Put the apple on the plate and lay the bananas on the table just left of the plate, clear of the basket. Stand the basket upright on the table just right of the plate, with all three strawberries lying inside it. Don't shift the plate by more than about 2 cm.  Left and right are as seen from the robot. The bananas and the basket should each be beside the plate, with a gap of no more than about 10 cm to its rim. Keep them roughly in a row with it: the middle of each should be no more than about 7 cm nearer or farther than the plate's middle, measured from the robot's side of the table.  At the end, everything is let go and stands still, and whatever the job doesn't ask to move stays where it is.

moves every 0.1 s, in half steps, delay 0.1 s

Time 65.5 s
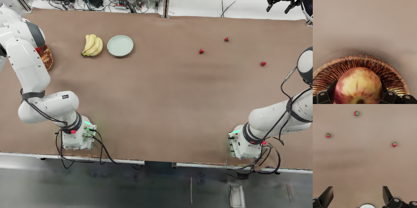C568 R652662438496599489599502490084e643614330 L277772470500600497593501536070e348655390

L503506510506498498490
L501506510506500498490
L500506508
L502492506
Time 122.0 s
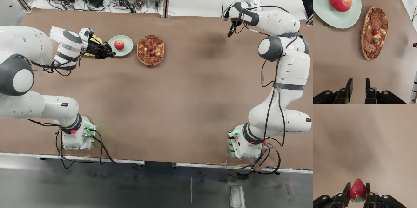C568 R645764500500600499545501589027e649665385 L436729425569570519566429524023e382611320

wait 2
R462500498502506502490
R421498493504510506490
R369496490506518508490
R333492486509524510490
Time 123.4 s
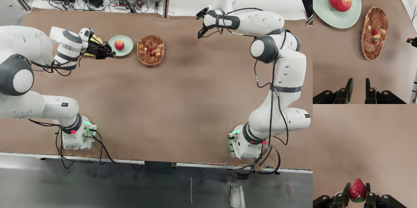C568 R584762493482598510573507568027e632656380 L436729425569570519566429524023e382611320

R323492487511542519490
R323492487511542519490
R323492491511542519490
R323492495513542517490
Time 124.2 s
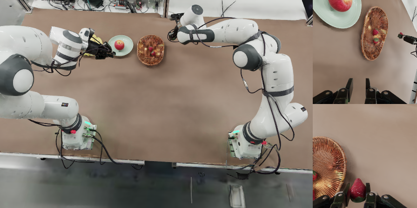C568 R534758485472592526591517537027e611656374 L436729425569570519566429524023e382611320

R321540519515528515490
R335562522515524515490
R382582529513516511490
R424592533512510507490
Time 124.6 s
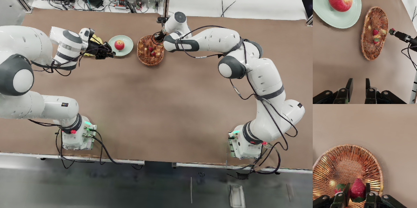C568 R507762481470590533595523522027e596668371 L436729425569570519566429524023e382611320

R456578537512504505490
R474560536510502503490
R476530528510502503490
R473510522510502503490
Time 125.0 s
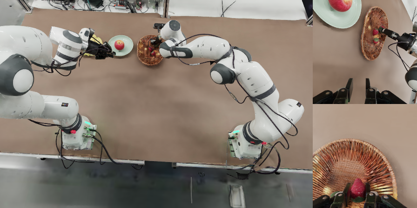C568 R503774483470589535595524520027e592681372 L436729425569570519566429524023e382611320

R475502516508500504521
R479506511506500502521
R479508509506500502521
R479508509506500502513
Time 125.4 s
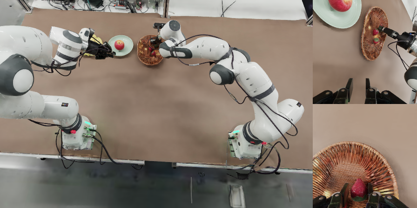C568 R502774484470588536595525520041e592682373 L436729425569570519566429524023e382611320

R479510509506500502500
R478510507506500502500
R478510507506500502500
R478510507506500502500
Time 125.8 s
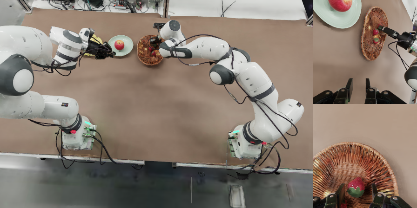C568 R502773484470588536595525520048e592683373 L436729425569570519566429524023e382611320

R478510507506500502500
R478510507506500502500
R480508507506500502500
R497468490506500502500
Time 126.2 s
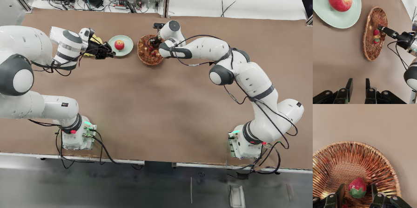C568 R502774484469588536595525520048e592683373 L436729425569570519566429524023e382611320

R516426471
R546380437
R576346405
R604330372
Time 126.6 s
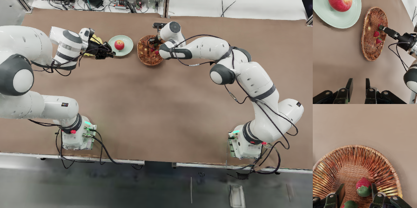C568 R501769483467586540594527521048e593676371 L436729425569570519566429524023e382611320

R627328348496502494500
R631354342496500494500
R627380346496500494500
R597422382
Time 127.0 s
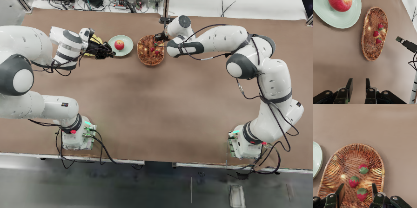C568 R512747469468586539594526521048e600648362 L436729425569570519566429524023e382611320

R565454420
R539476454
R521486475
R513488485
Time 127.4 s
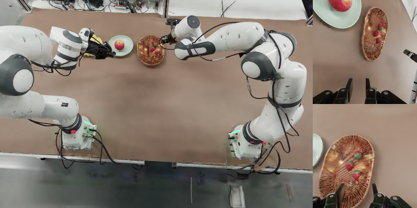C568 R521741459469587538595524520048e606635354 L436729425569570519566429524023e382611320

R511484489
R509480489
R507480490
R507480490
R507480490
R507480490
R507480490
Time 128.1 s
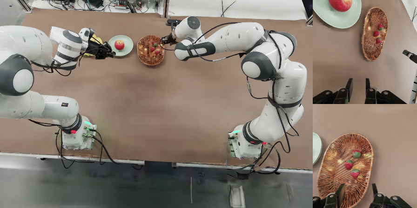C568 R521742458470588538595524520048e606635353 L436729425569570519566429524023e382611320

R509480489
R509482489
R507486490
R506490494
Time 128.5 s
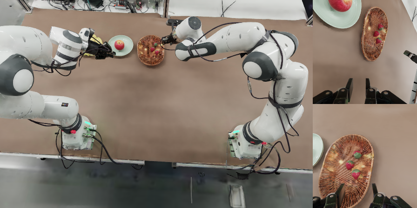C568 R521741458469587538595525520048e607634353 L436729425569570519566429524023e382611320

R506494494
R504496496
R504496496
R504494498
R502494498
R502494498
R502494498
R502494498
R502494498
R502494498
R502494498
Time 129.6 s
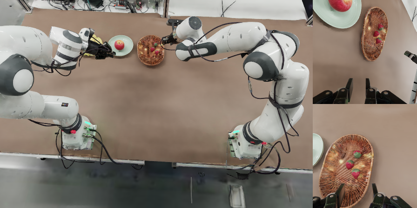C568 R522740457469587538595525520048e607633352 L436729425569570519566429524023e382611320

R502496498
R502500498
hold
hold
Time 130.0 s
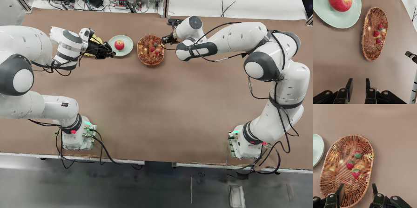C568 R522739457469587539595525521048e607633352 L436729425569570519566429524023e382611320

hold
hold
hold
hold
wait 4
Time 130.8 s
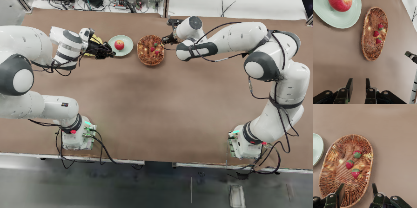C568 R522739457469587539595525521048e607633352 L436729425569570519566429524023e382611320

hold
hold
hold
hold
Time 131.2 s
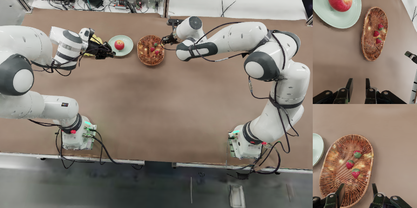C568 R522739457469587539595525521048e607633352 L436729425569570519566429524023e382611320

hold
hold
hold
hold
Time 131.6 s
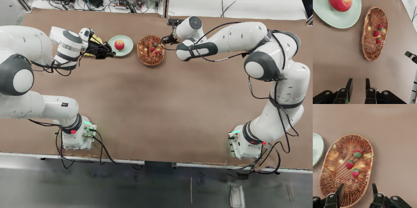C568 R522739457469587539595525521048e607633352 L436729425569570519566429524023e382611320

done
